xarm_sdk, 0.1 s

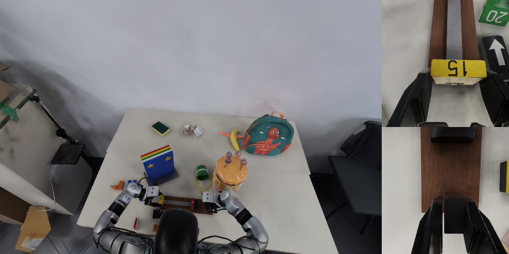R 254 -134 31, 1 42 -91, 100 -1 0, 14. L 256 115 37, -1 -77 -64, -100 0 1, 45. Camera -78 -38 1030, 64 3 -77, 8 -100 3
right.set_servo_cartesian([254.2, -134.0, 30.9, 179.9, -25.1, 89.4])
right.set_gripper_position(147)
left.set_servo_cartesian([256.5, 115.1, 36.8, 179.5, -50.0, -89.7])
left.set_gripper_position(469)

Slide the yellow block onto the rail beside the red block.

right.set_servo_cartesian([254.2, -134.0, 30.8, 179.9, -25.1, 89.4])
right.set_gripper_position(0)
left.set_servo_cartesian([256.1, 83.0, 38.8, 180.2, -50.6, -91.1])
left.set_gripper_position(407)
